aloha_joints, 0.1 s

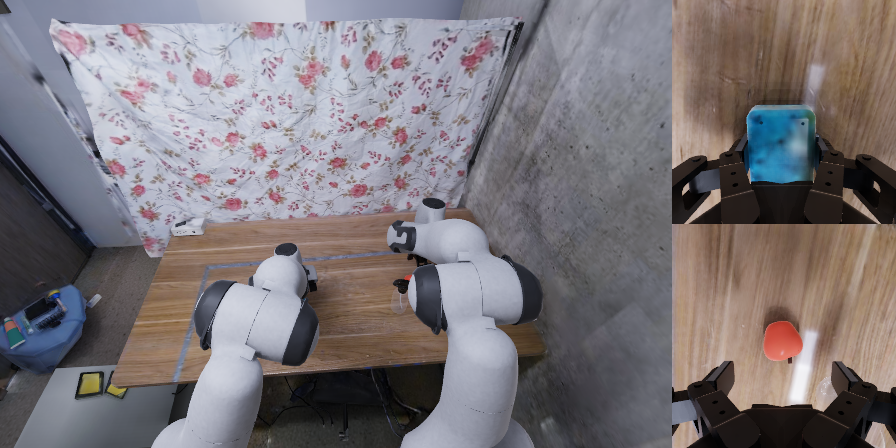R joints 3 23 -13 -114 7 136 21, 598 -346 119, 0 1 -100, -98 -18 0, 85. L joints -43 31 27 -124 -27 149 39, 542 114 20, 0 1 -100, -98 -18 0, 49. Camera -82 0 1076, 70 -5 -71, -8 -100 -1
[-0.751, 0.548, 0.473, -2.158, -0.472, 2.604, 0.677, 0.58, 0.045, 0.393, -0.220, -1.997, 0.124, 2.371, 0.360, 1.00]

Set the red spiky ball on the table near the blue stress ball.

[-0.750, 0.548, 0.473, -2.157, -0.472, 2.604, 0.677, 0.10, 0.041, 0.409, -0.216, -1.998, 0.130, 2.389, 0.355, 1.00]
